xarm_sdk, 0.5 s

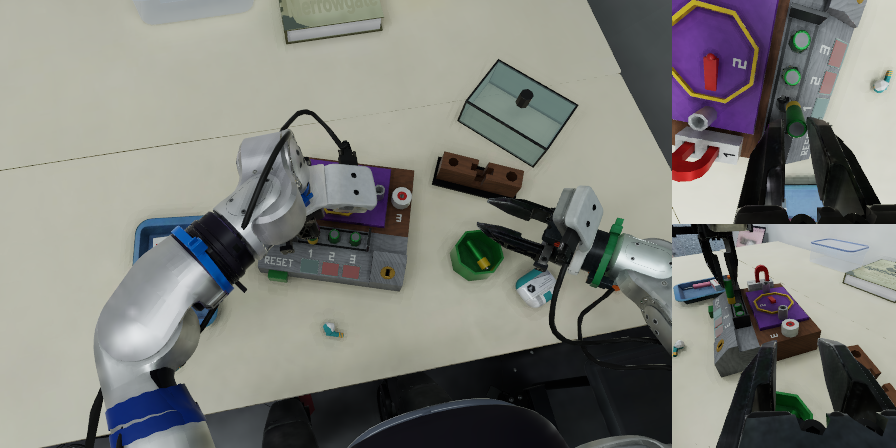R 274 -191 125, 64 73 -25, 75 -66 0, 26. L 321 22 96, -5 -16 -99, -99 14 3, 14. Camera 104 41 686, 34 -8 -94, -23 -97 0
right.set_servo_cartesian([273.7, -190.6, 125.2, 179.7, -75.2, 49.0])
right.set_gripper_position(274)
left.set_servo_cartesian([321.0, 22.4, 95.9, 178.4, -9.3, -98.0])
left.set_gripper_position(143)

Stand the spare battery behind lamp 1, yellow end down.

right.set_servo_cartesian([273.4, -190.2, 125.4, 179.4, -75.2, 49.5])
right.set_gripper_position(276)
left.set_servo_cartesian([326.6, 21.9, 101.8, 179.5, -9.7, -96.9])
left.set_gripper_position(0)
